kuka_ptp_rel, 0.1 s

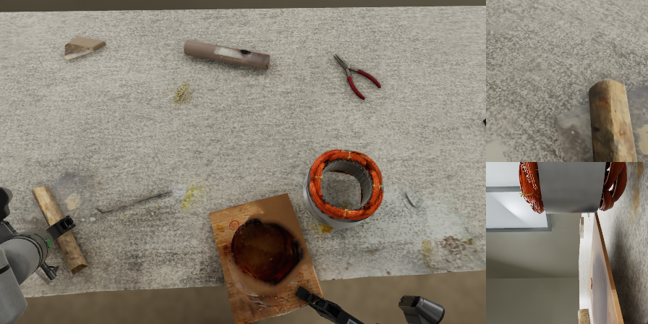R joints -29 109 -93 -79 -56 -87 146, 198 -110 25, 49 87 0, 0 0 -100, 3. L joints -25 -51 114 133 123 91 -284, 294 363 21, 34 25 -91, 60 -80 0, 30. Camera 173 -8 758, 35 2 -94, 5 -100 0

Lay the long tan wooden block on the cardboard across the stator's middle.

R: PTP_REL {A1 -0.48, A2 -0.48, A3 0.20, A4 -3.74, A5 0.12, A6 1.56, A7 3.03}
R: GRIP(0.0)
L: PTP_REL {A1 0.04, A2 -0.01, A3 -0.05, A4 -0.01, A5 0.02, A6 -0.06, A7 0.05}
L: GRIP(0.0)
